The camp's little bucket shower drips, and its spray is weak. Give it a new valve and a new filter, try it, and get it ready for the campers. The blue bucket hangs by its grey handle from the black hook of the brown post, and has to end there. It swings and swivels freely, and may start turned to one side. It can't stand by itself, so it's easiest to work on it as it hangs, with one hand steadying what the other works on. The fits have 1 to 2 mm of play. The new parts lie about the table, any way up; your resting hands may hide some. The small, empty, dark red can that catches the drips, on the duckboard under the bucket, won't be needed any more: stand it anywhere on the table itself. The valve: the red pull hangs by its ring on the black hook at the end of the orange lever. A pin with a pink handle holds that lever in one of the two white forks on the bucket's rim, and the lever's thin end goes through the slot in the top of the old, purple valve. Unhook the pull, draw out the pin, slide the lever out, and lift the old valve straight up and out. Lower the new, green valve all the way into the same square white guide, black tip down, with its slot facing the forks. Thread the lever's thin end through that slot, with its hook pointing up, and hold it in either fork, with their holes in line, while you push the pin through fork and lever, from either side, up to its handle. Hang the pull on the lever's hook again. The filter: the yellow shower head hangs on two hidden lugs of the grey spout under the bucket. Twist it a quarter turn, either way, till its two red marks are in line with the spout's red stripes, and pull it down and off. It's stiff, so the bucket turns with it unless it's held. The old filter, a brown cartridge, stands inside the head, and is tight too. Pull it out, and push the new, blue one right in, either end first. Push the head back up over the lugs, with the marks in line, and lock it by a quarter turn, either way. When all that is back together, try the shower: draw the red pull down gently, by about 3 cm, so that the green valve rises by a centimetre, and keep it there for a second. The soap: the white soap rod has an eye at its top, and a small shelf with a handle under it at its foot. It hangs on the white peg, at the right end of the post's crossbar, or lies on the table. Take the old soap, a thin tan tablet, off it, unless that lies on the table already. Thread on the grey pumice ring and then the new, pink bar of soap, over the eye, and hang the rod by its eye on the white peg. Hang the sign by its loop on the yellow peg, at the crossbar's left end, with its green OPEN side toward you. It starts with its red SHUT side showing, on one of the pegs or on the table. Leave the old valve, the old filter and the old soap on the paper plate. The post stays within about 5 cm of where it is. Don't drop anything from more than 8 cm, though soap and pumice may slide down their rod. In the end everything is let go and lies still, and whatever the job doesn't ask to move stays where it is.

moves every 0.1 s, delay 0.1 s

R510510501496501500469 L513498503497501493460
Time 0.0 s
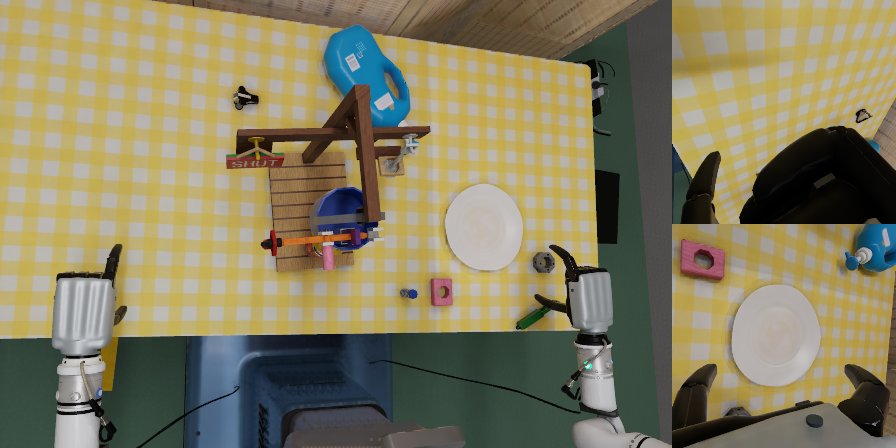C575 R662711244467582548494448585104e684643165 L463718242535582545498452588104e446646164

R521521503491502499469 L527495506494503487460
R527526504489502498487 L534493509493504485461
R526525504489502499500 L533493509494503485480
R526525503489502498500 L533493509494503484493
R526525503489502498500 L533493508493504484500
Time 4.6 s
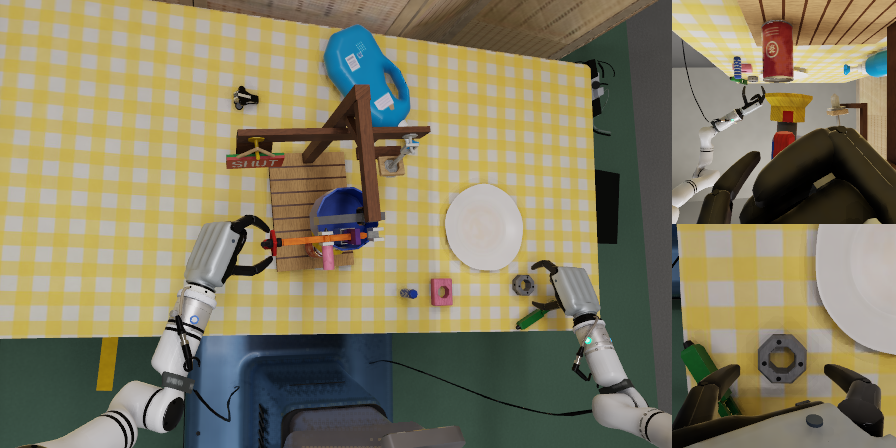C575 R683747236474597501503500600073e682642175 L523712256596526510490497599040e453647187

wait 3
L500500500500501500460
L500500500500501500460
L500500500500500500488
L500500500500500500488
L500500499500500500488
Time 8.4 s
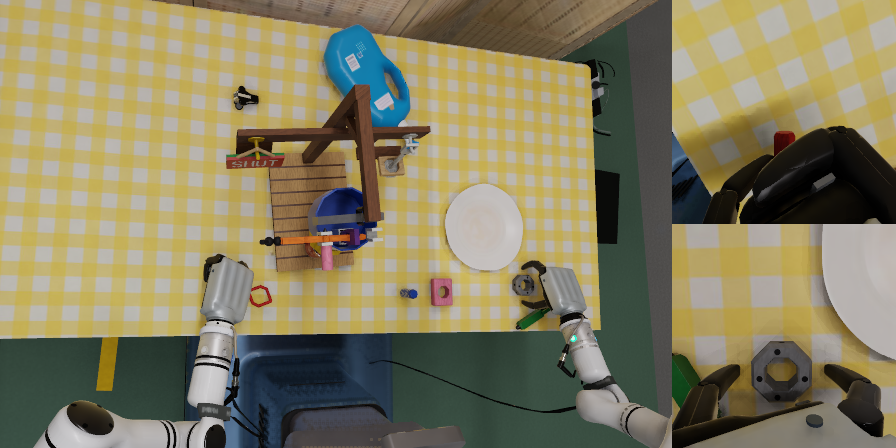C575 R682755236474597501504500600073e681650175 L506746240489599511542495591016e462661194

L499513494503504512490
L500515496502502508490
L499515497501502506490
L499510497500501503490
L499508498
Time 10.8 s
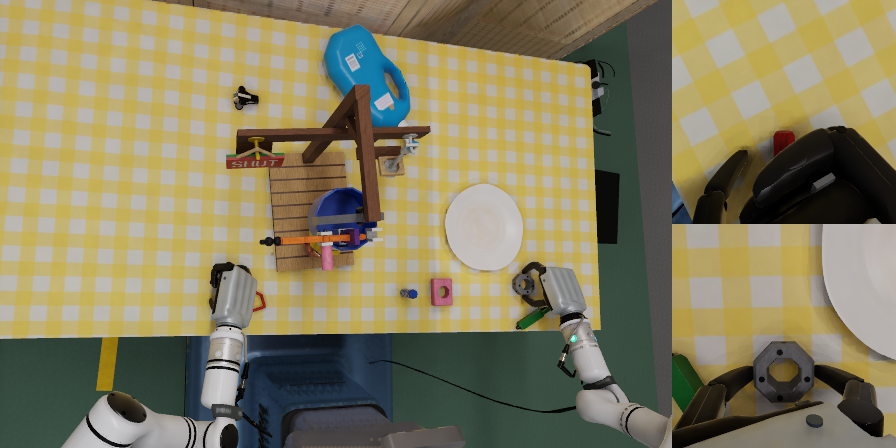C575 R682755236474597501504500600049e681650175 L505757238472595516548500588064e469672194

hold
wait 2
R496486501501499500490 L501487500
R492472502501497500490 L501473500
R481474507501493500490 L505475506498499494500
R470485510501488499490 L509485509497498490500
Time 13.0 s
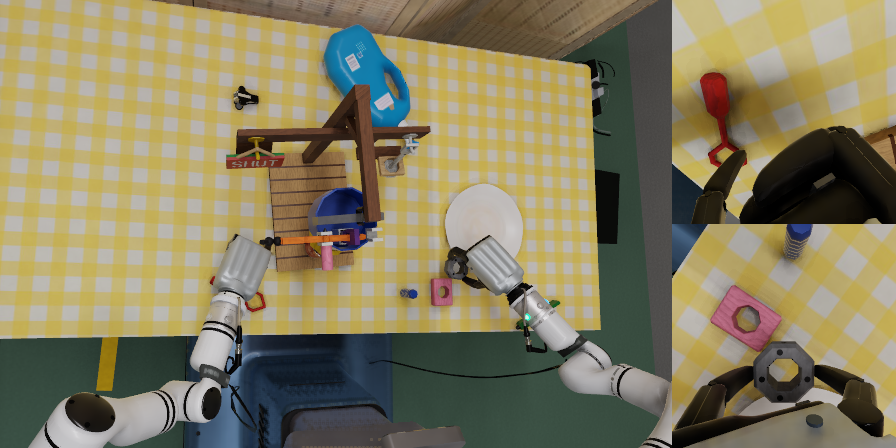C575 R627744247478597490440494579049e674643193 L521750247528596493538495592066e463657197

R479501503501493500490 L505500505498499495500
R470502502500490501490 L508499506496499491500
R462501504502487501490 L509499508496499490500
R478501502501493500490 L504499506498500495500
R479502500500493500490 L505499505498500495500
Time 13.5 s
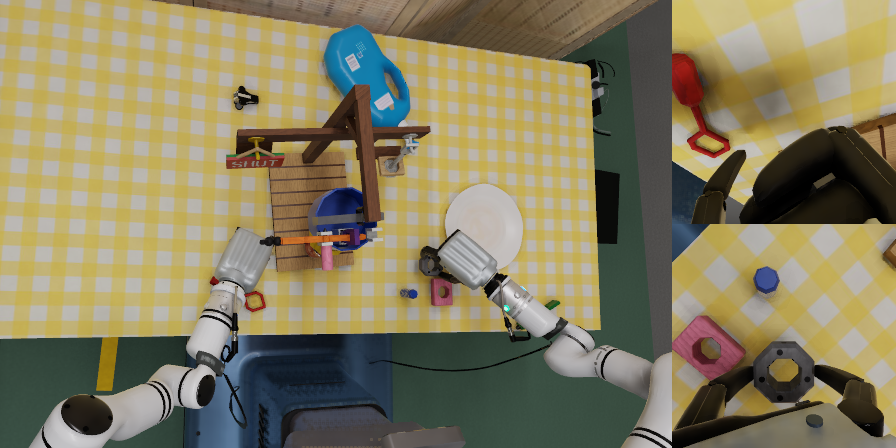C575 R614745248479597489428493569049e669645199 L525750250540591489536495593066e462657197

R471501499500490500490 L509498505497499491500
R462501498501487501490 L509498507497498490500
R478501499501493500490 L505500504498499495500
R479501495500493500490 L505499504498500495500
R472501492499491500490 L509496505497499491500
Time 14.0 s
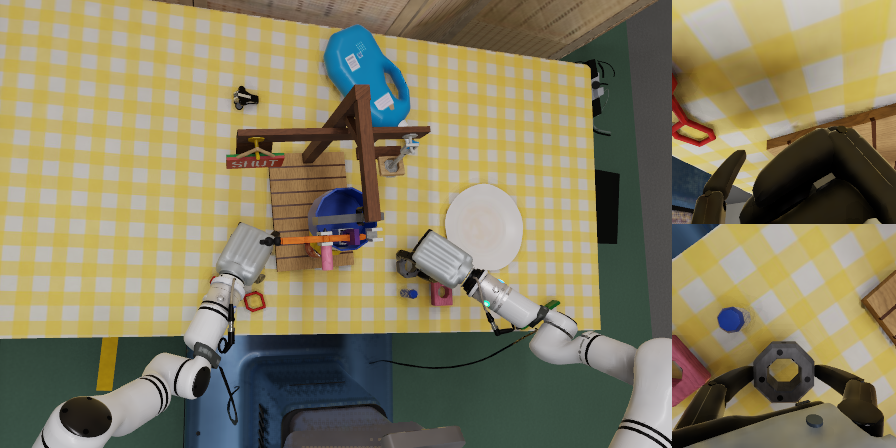C575 R602746246481597486419492558049e664647205 L529749251554583485533496594066e462658196

R463501490500488500490 L510496507497499490500
R479501494500493500490 L506498504498500495500
R480500490500493499490 L505498504498500495500
R474500486499491499490 L509495505496499491500
R465499481498489500490 L510494507497499491500
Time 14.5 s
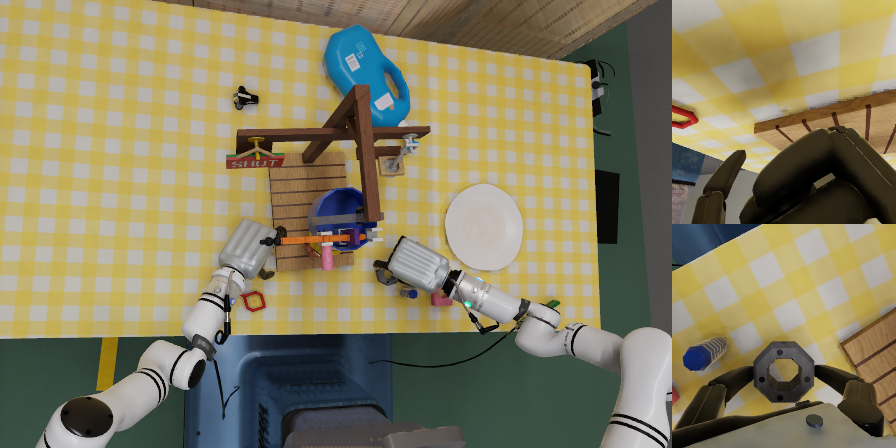C575 R588746241484597482410494543049e658647209 L533747254567572481531496595066e463660196

R480500489499493499490 L506496504499500495500
R481500486499494499490 L507495504499500495500
R476500481499492499490 L510493505497499491500
R469498476498490499490 L511491506496499490500
R482499486499494499490 L506495504498500495500
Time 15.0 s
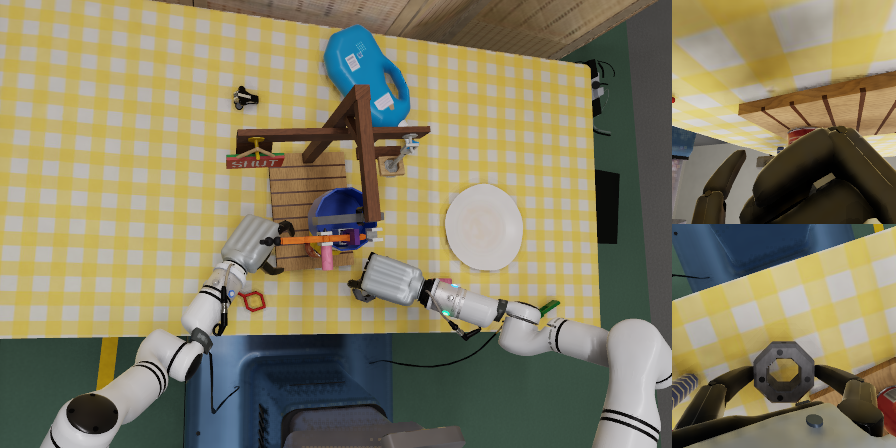C575 R577746233489597478405496531049e653647213 L537745255576562479528497596066e464661196

R482499486499495499490 L507494504499500495500
R478501482498493498490 L510491504497499491500
R473499478498492499490 L511490504497500491500
R483500486499495500490 L507494502499501495500
R488506491498497500490 L508493502498500494500
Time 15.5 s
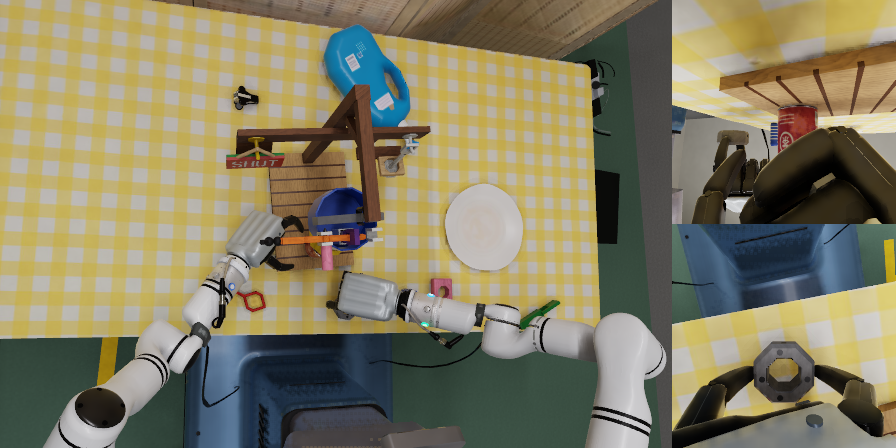C575 R567747225494597476402499520049e647647216 L540741257584550478527498596066e465662198

R491511494499497500490 L510491503496499491500
R493511494500497499490 L510492504497499492500
R496507496 L506495502499500495500
R498506499 L506495502499500495500
R499506501 L506495502499500495500
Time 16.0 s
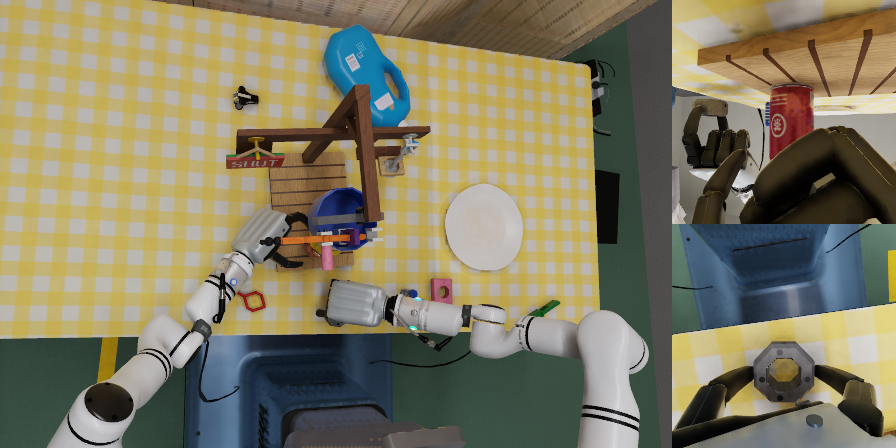C575 R563751221496597474401501516049e643650217 L544737258590537477525500597066e467663199

R500507500 L506495502499500496500
R500507499 L506496502498500496500
R500507500 L506495502498500495500
R500506500 L506495502499500495500
R501504500 L504497501
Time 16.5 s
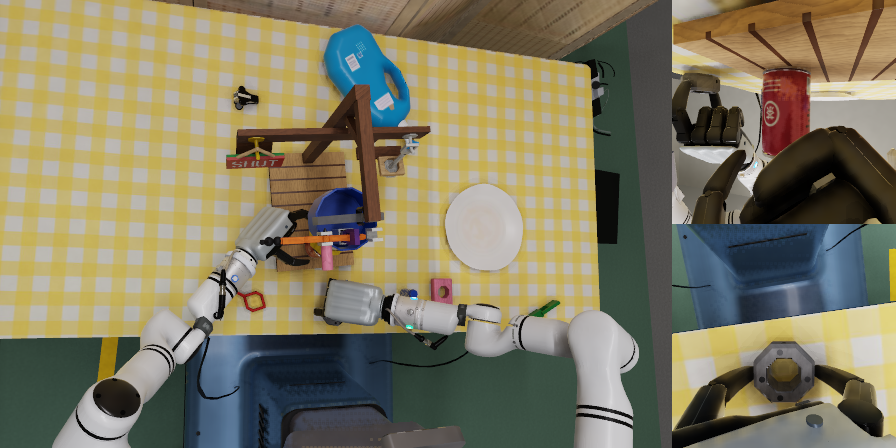C575 R563754222496597474401501516049e642653217 L547735259593527477524501597066e469664200

L502499500
hold
hold
hold
R500500500500500500532
R500500500500500500532
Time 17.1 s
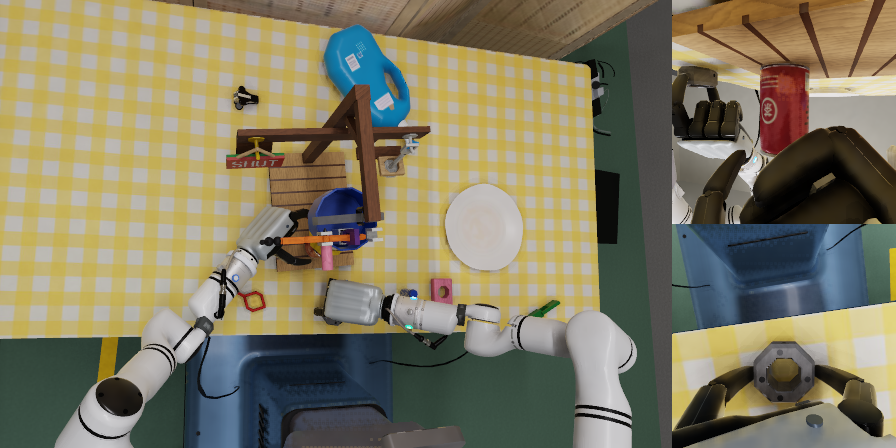C575 R563755222496597474401500516049e642654217 L547734259594526477524501597066e469665200

R500500500500500500521
R500500500500500500507
hold
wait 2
R501485500 L504505499
R502470500500502501500 L507509498
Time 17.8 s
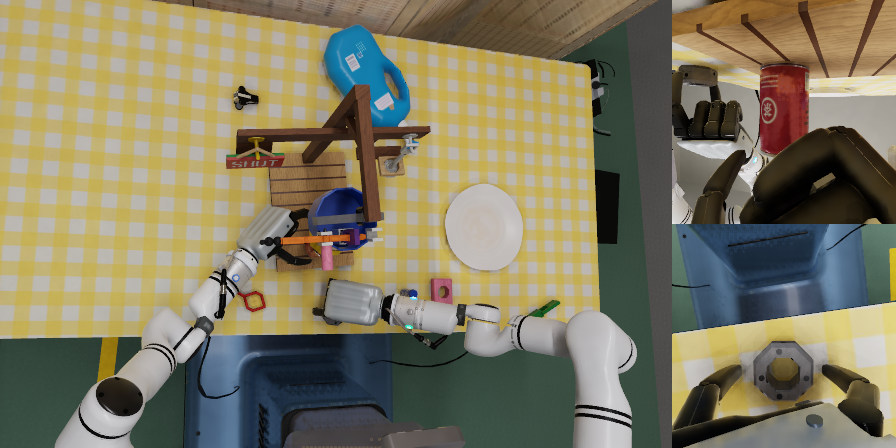C575 R564753221497597474401501516069e645653215 L548735259594526476524500597066e470666200

R508473501499510502500 L508511498
R516484499498517503500 L508512498
R521495497496520503500 L509512498
R519498499496520504500 L509512498
R520500500497520504500 L505507499
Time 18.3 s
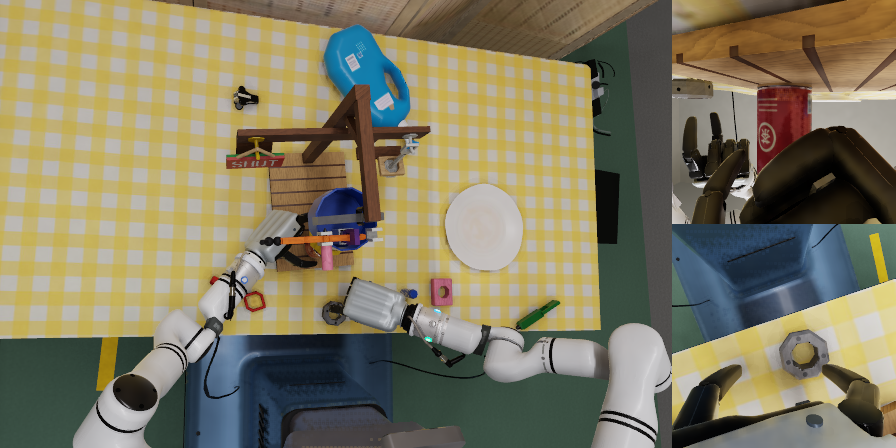C575 R570746221488596475407497537069e657652209 L552740258594526476524500597066e473670200

R522500501498520504500 L501502500
R525500502497520504500 L500500501
R527500504497520504500
R531499508497520503500
R534499509497520503500
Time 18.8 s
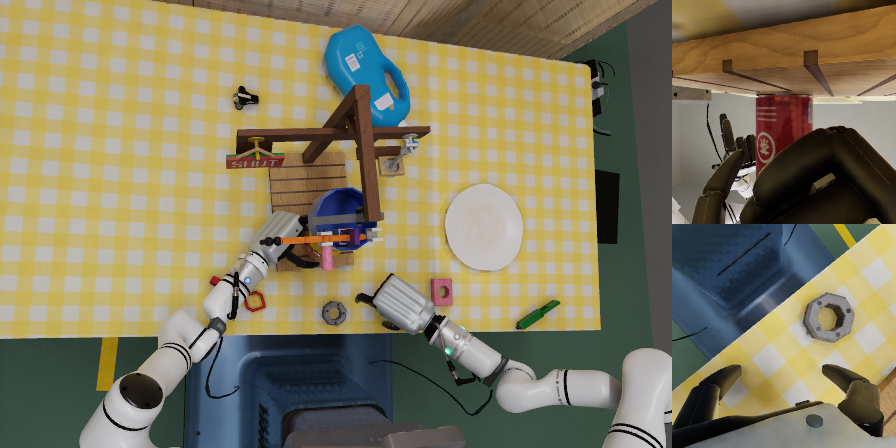C575 R583746223473594478426494567069e668657197 L553741258594526476525500597066e475672199

R535499510498518503500
R535499510497517503500
R525499508499511501500
R526499508499512501500
R531499508498515503500
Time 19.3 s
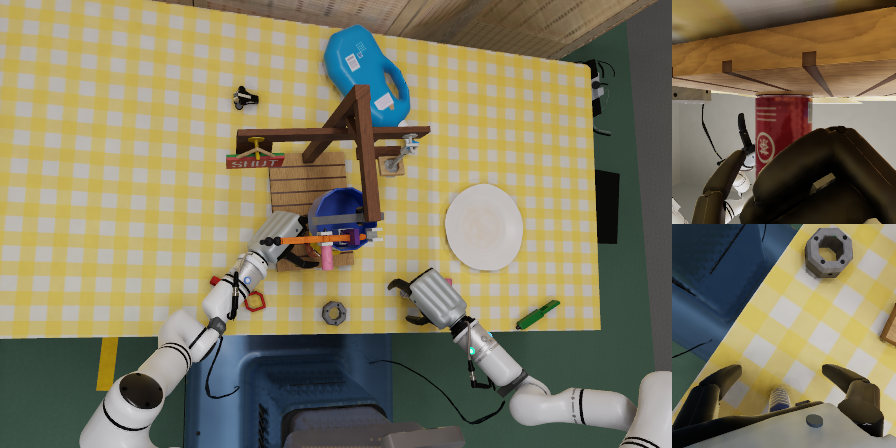C575 R599746228462591484450495586069e675656187 L553741258594526476524500597066e475672199

R526499507498512502500
R526500506499512501500
R531500507498515502500
R526501504498512502500
R524500504499511502500
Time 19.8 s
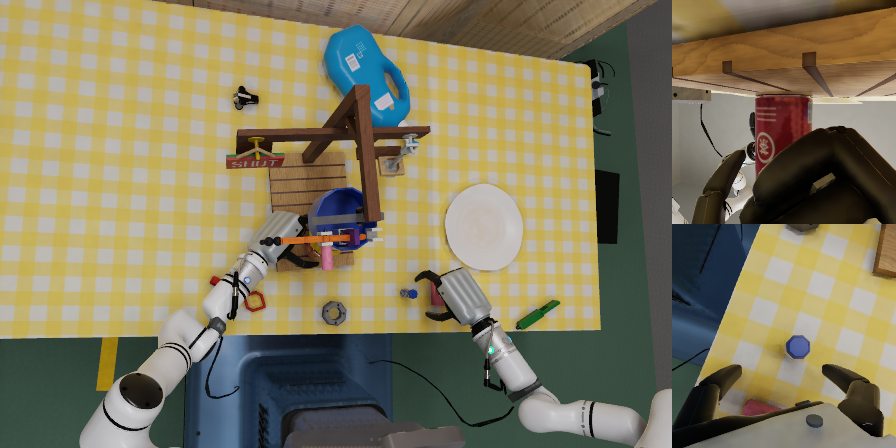C575 R614746231455589490471497596069e678655180 L553741258594526476524500597066e475672199

R526501503498512502500
R527501503498512501500
R515500502500507500500
R512500501500506501500
R512500501499506501500
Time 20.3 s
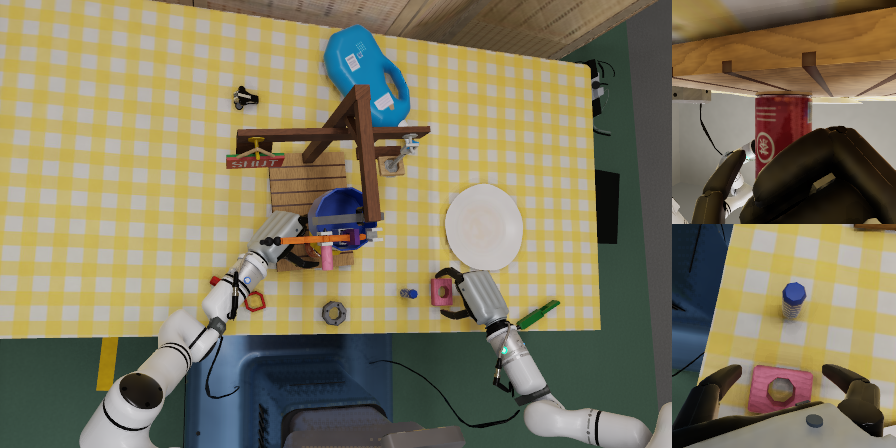C575 R623747232452587495487498599069e680655176 L553741258594526476524500597066e475672199

R514501501499506501500
R511500502500505501500
R509500501500504500500
R508499502500504500500
R508500501499504500500
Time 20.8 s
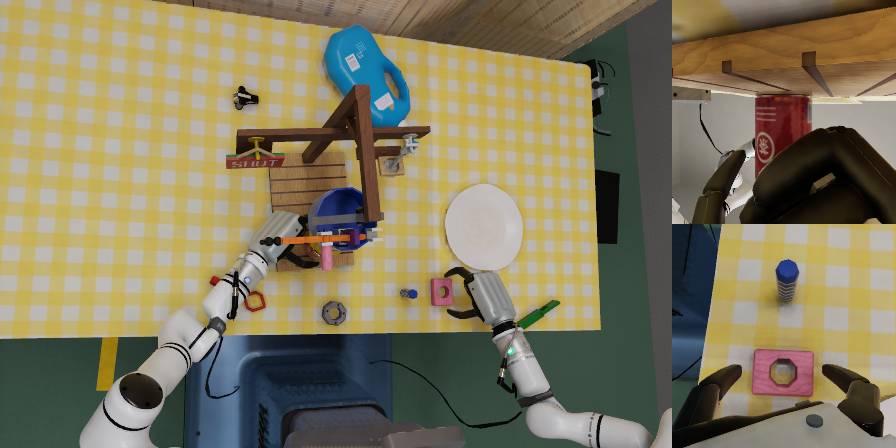C575 R628747232451587498495499600069e680655174 L553741258594526476524500597066e475672199

R508500501499503501500
R507500501500503501500
R505500501
hold
hold
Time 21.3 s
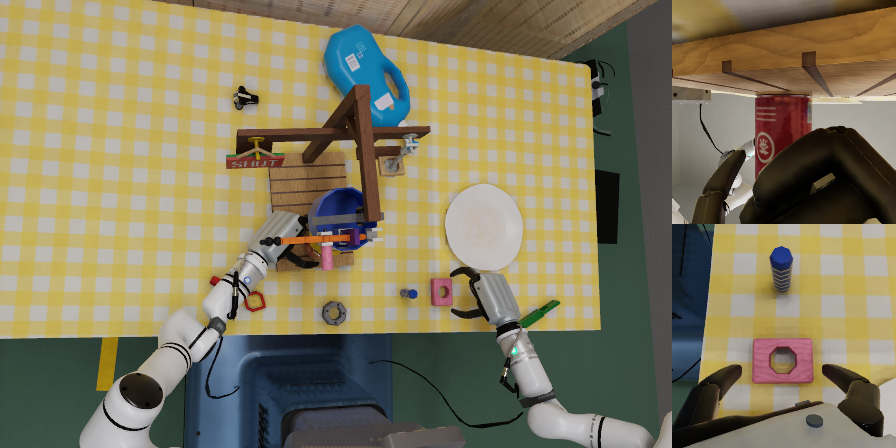C575 R630747233450586500499500600069e681655173 L553741258594526476524500597066e475672199

hold
R500499500500500500512 L500500500500500500460
R500500500500500500512 L500500500500500500460
R500500500500500500508 L500500500500500500460
R500500500500500500505 L500500500500500500460
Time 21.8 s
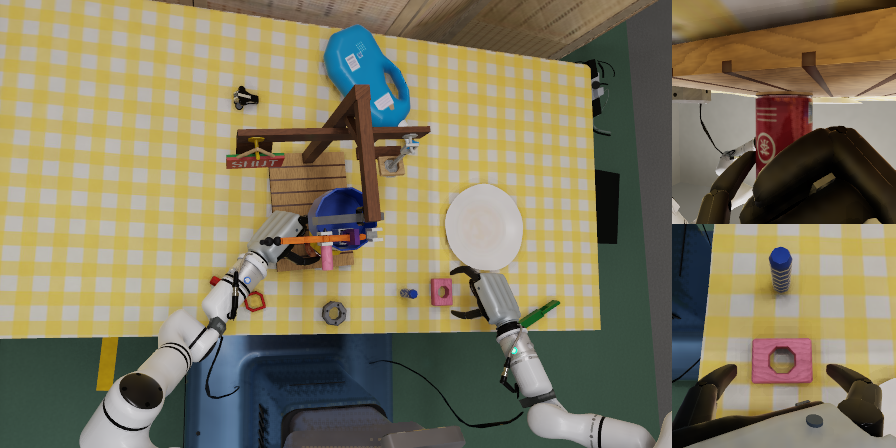C575 R630747233450586500499500600078e681655173 L553741258594526476524500597047e474671200

L500500500500500500460
L500500500500500500460
R499505500 L491496504
R497511500 L483491509
R496514500 L473494515
R496514499 L469497517
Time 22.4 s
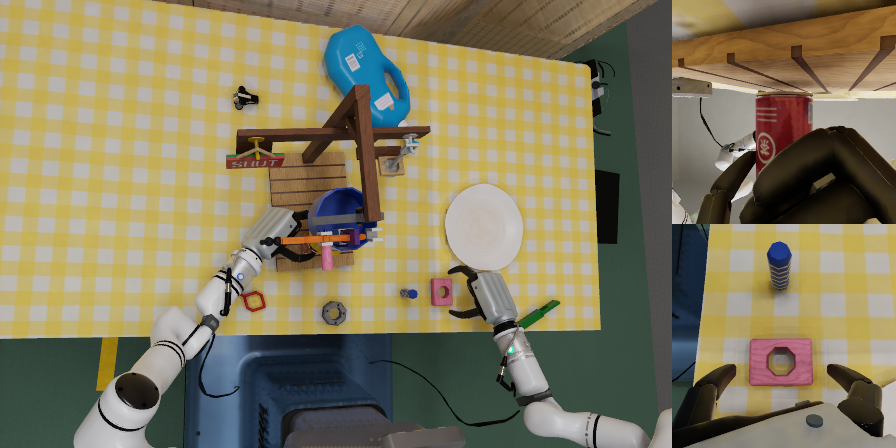C575 R630750233450586500500500600078e680657173 L549739260594525477524501597047e473669200

R496513499 L467498519501498502490
R496511499 L469496520501496502490
R497509500499500499500 L474496516501496501490
R499505500 L475497518501492501490
L474499521500487501490
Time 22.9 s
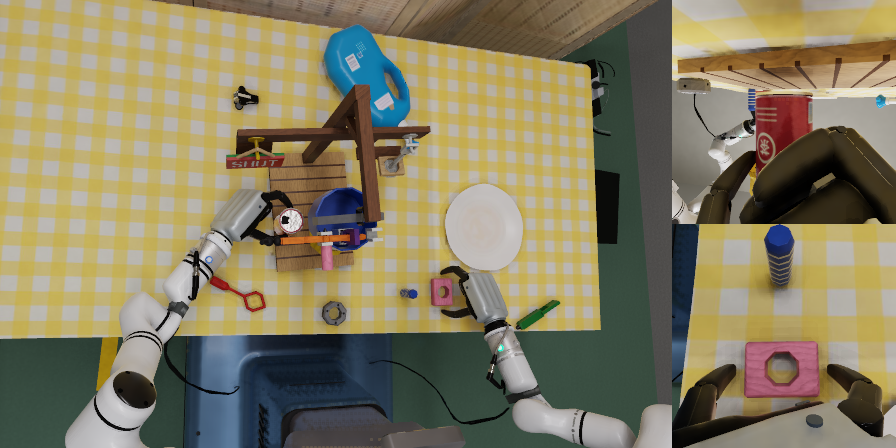C575 R628755233450587499500501600078e678662173 L534737270595526483518500598047e472667201

L477499519500488500490
L478499518500488499490
L475499522500485500490
L479499518499487500490
L479498518499488499490
